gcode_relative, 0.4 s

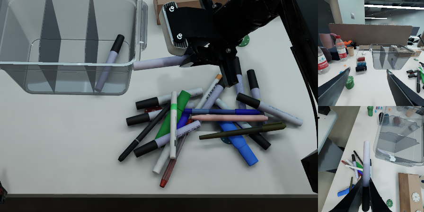R 409 -46 189, -7 58 -81, 97 25 9, 15. L 250 300 178, 100 -1 -1, -1 -100 0, 88. Camera 0 1 847, 44 -1 -90, 2 -100 2

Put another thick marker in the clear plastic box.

T1 G91 G1 X11.5 Y16.2 Z14.3 A2.2 B7.6 C-14.2 S0.0
